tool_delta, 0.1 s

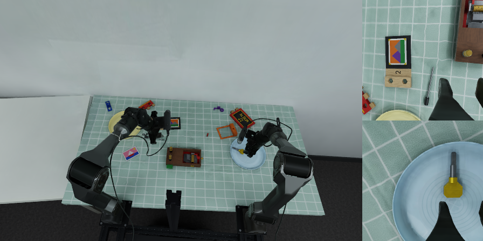R 357 963 437, -16 98 10, 48 -1 88, 37. L -69 841 461, 34 92 20, 1 21 -98, 36. Camera 1025, 2 85 53, 100 -3 0

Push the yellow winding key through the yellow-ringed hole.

R500500503500500500501 L500500500500500500499
